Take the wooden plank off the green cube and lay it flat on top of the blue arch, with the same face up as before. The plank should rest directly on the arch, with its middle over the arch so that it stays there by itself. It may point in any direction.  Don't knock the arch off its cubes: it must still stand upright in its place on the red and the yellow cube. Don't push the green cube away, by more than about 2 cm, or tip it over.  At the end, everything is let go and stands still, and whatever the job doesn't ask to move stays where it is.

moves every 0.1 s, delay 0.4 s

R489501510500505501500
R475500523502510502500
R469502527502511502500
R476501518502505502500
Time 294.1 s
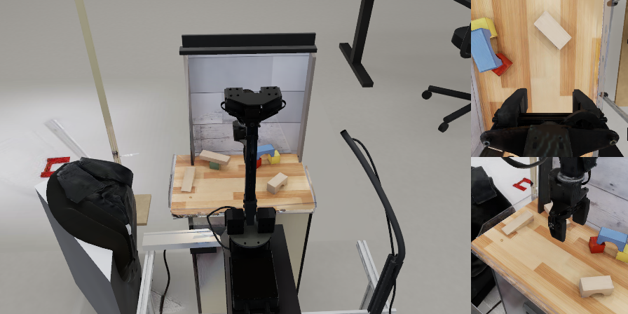C539 R509674464508600498503498400056

R477505517501506503500
R472508521501511504500
R468511524502511504500
R475508515501506504500
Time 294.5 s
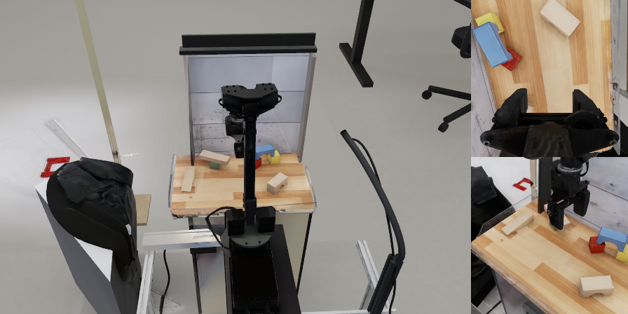C539 R503675471508600499491499400056

R480509511501505504500
R484511511502507504500
R484512510502507504500
R485510509502506504500
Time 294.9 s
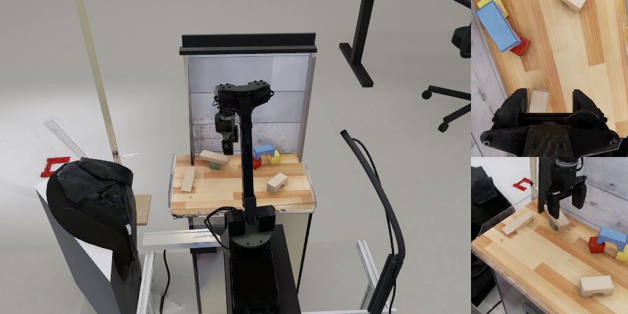C539 R496678478507600499479500402056

R486507509502504504500
R488505508502503504500
R488505508502504504500
R489504508503504504500
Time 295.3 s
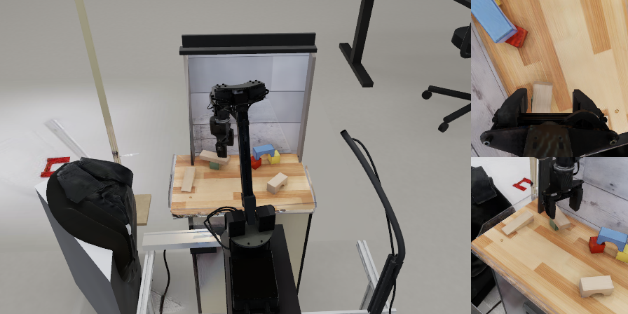C539 R492683480506600497471499404056

R488504507503503503500
R488504506502504503500
R490502506502502503500
R492500505503501503500
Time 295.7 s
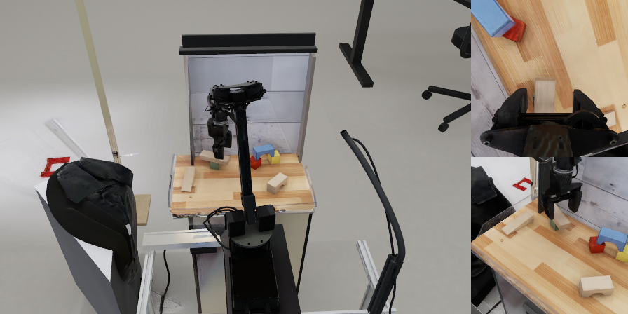C539 R491686482505600497468499405056

R492498505503501503500
R492497504503501504500
R492498504502501503500
R493498504502501503500
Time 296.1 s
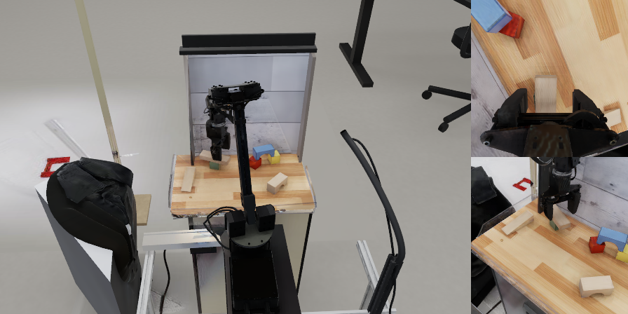C539 R489687483505600497465499406056

R495498503
R497499502
R498499501
hold
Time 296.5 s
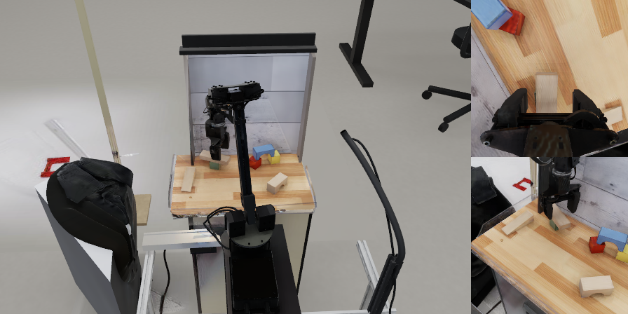C539 R488687483504600498465499406056

hold
hold
R502509500
R503519499
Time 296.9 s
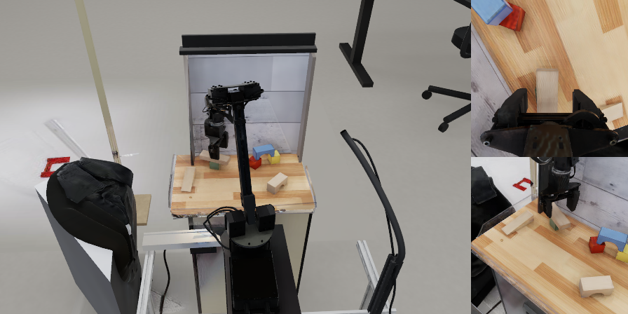C539 R488687484503600499465500406056

R503519498
R503516498
R502511498
R502507498
R502505498499501500492
R502503498499501500492
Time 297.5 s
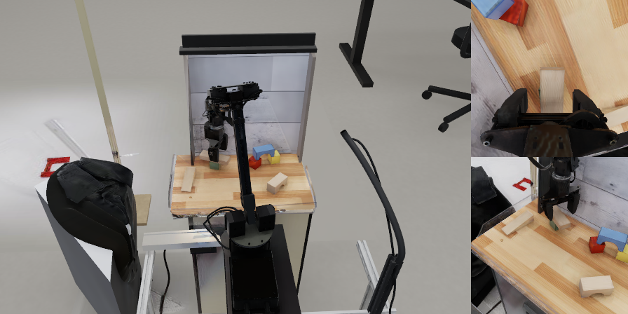C539 R487691485502600502464502407056

R503502497499501500484
R503502497499500500484
R502502498499500500484
R501501499499500500484
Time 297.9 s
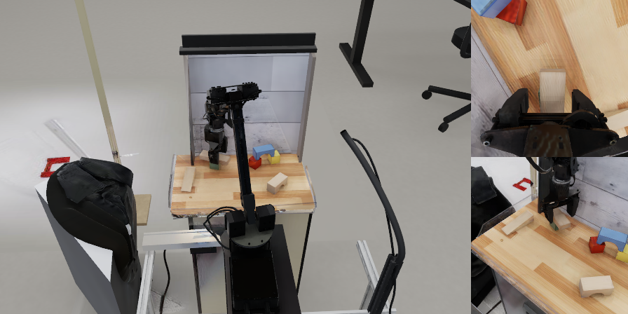C539 R487693486501600502464502407052

R501501499500500500484
R501500500500500500484
R500500500500500500492
R500501500500500500492
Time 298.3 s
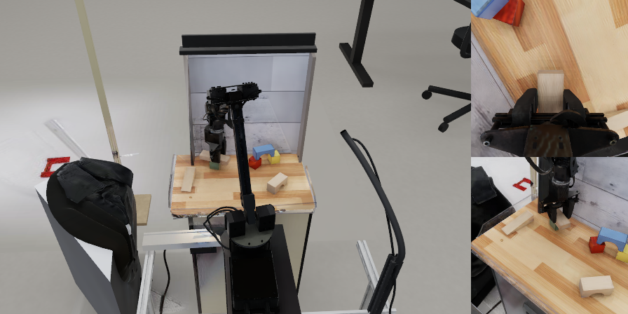C539 R487693485501600501464501407031

R500491499500500499492
R500480499
R505467501
R511456503
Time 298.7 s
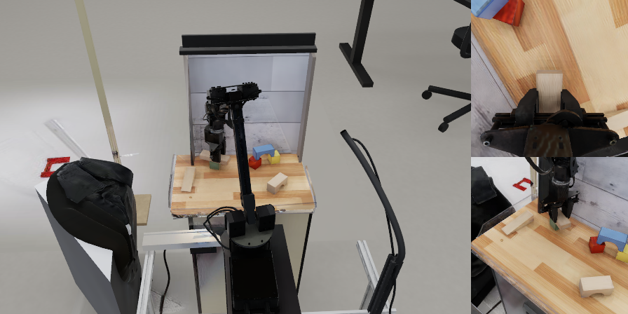C539 R487693485501600501464501407028

R509470503
R506485504
R503495502
R502497501
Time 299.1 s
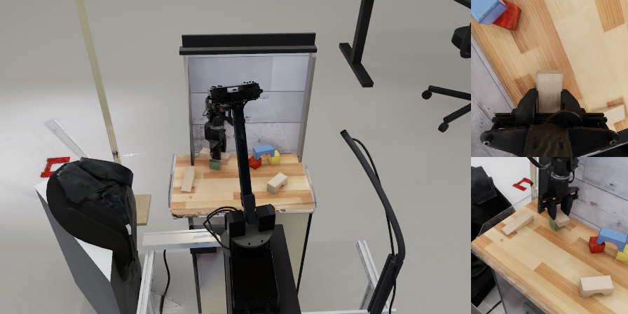C539 R488688483502600497464498407028

R502497501
R502497501
R502498501
hold
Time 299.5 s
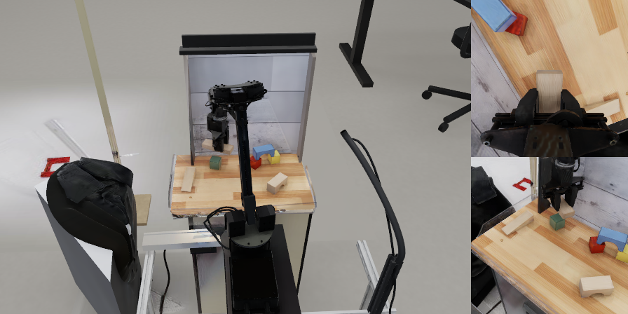C539 R489682484501600499462500407028

hold
R515497502500502500490
R530495504500504500490
R531495503500505500490
R533495504500506500490
R536496504500505500490
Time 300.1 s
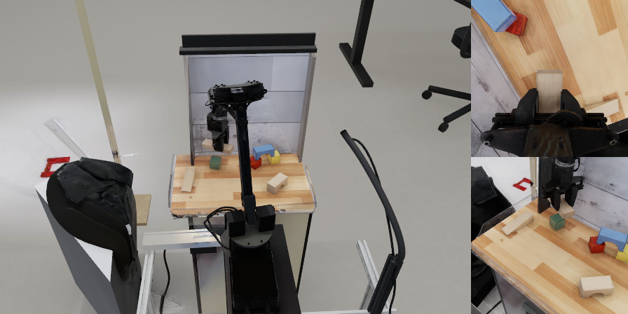C539 R490682484501600499463499407028

R530497503500504500490
R533499503501506500490
R535500503500506500490
R530500502500505500490
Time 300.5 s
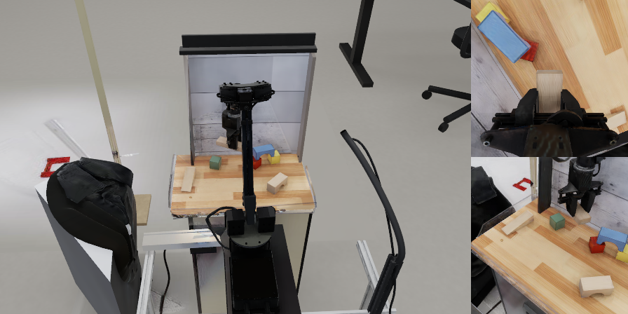C539 R501681485501600498458499409028

R527505502500505500490
R522509502500504500490
R519511502500503500490
R517508501500503500490
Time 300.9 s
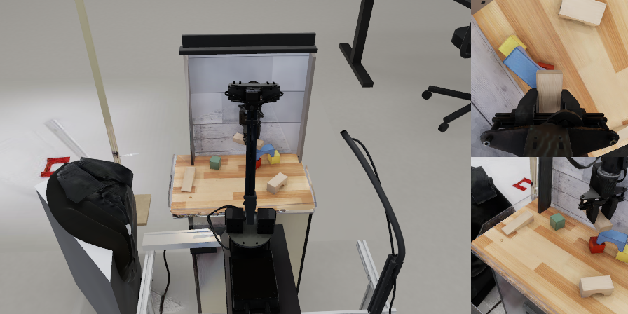C539 R513679487501600499453500412028

R513506502
R507507503
R502508502
R500510501
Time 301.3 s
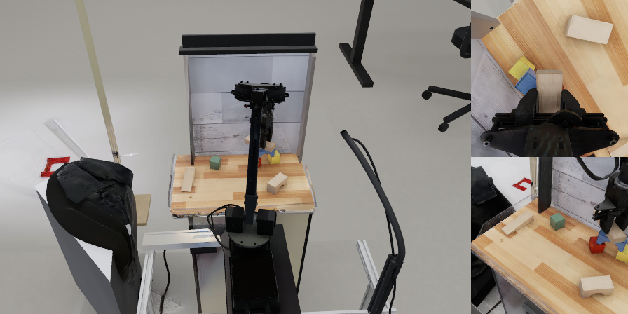C539 R521681486500600498449498414028

R500510501
R500507501
R500506501
R500507501
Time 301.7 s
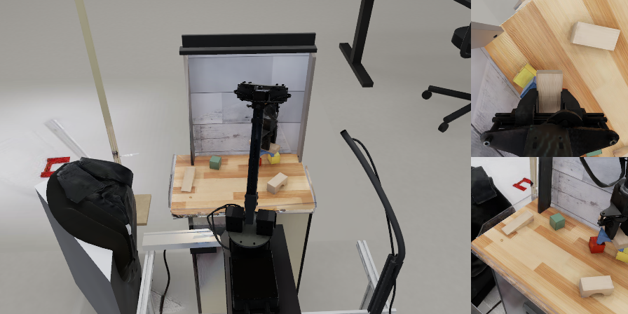C539 R524684487500600498448499415028

R500506500
R500504500
R500502501
hold
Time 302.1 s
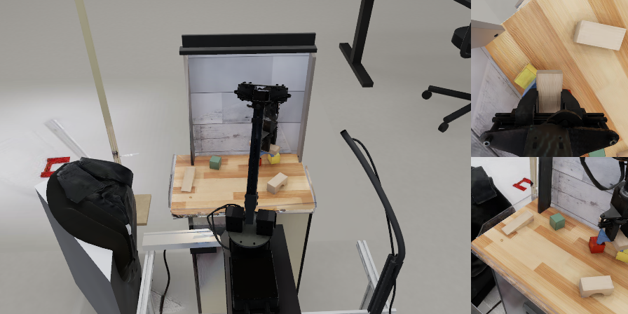C539 R524685488501600499448500415028

R500502501
R500502501
hold
hold
hold
